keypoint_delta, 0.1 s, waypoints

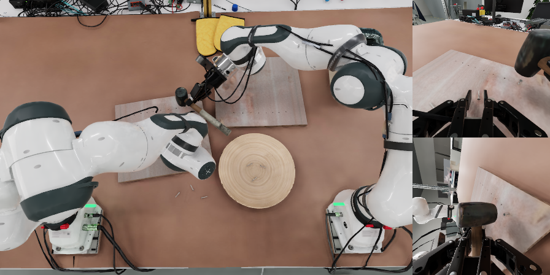R -92 924 500, -71 45 -54, 30 89 34, 25. L -186 994 425, -47 56 68, 82 0 57, 30. Camera 1034, -3 93 35, 100 3 0

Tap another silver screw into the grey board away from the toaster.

R500500500507522508492479492 L500502504496501497504501502
